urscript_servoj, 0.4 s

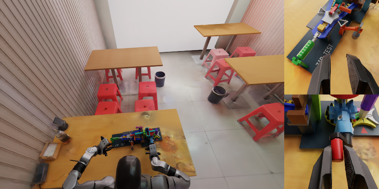R joints -10 -56 35 -46 69 21 -59, 263 -127 72, 85 7 -52, 9 -100 1, 13. L joints -56 111 -59 -22 -79 13 -38, 266 163 165, 44 -65 -61, -82 -57 1, 19. Camera -74 -67 1085, 67 -2 -74, -6 -100 -3
servoj([-0.1673, -0.9794, 0.6025, -0.8030, 1.2054, 0.3626, -1.0223]) # right
rq_move(214) # right
servoj([-0.9840, 1.9434, -1.0350, -0.3782, -1.3828, 0.2193, -0.6630]) # left
rq_move(195) # left

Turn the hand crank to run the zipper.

servoj([-0.1192, -1.0647, 0.5339, -0.8077, 1.2530, 0.3306, -0.9810]) # right
rq_move(255) # right
